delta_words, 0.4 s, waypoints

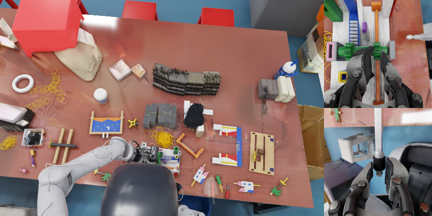R -5 1327 129, -62 70 36, 73 68 -8, 20. L -22 1330 322, 74 66 -12, -15 -2 -99, 10. Camera 1396, 1 90 44, 100 -1 0

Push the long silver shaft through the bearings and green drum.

R left 16 down 8 away 6 tipnear 1 ccw 1 tipleft 2 close 20 L right 0 close 10
